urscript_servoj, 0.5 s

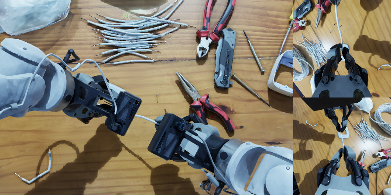R joints -41 -30 -1 -125 -48 17 16, 313 -29 99, 49 69 -53, 85 -52 9, 3. L joints -13 -61 46 -94 54 -24 6, 361 60 69, -7 -53 -84, -84 49 -24, 2. Camera 216 2 902, 19 -1 -98, -7 -100 0
servoj([-0.7162, -0.5285, -0.0194, -2.1747, -0.8394, 0.2906, 0.2819]) # right
rq_move(249) # right
servoj([-0.2284, -1.0662, 0.8012, -1.6362, 0.9475, -0.4161, 0.1036]) # left
rq_move(251) # left

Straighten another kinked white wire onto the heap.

servoj([-0.7046, -0.5121, -0.0242, -2.1674, -0.8527, 0.2441, 0.2718]) # right
rq_move(255) # right
servoj([-0.2300, -1.0465, 0.7963, -1.6754, 0.9002, -0.3505, 0.0026]) # left
rq_move(255) # left
